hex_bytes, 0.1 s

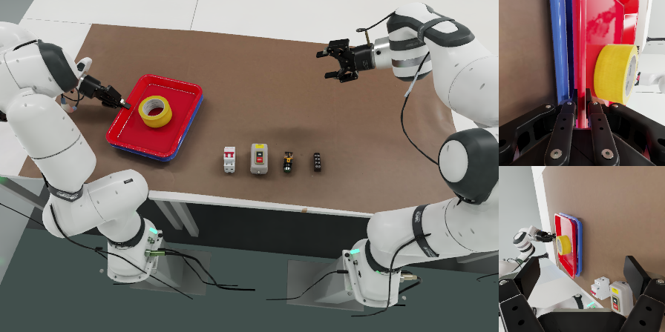R 245 730 737, -83 51 25, 48 86 -14, 87. L -450 934 721, 83 51 -24, 48 -86 -16, 12. Camera 988, 2 89 45, 100 -2 0

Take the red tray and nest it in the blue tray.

8008008008008008000148017EF7D28047F8805B20
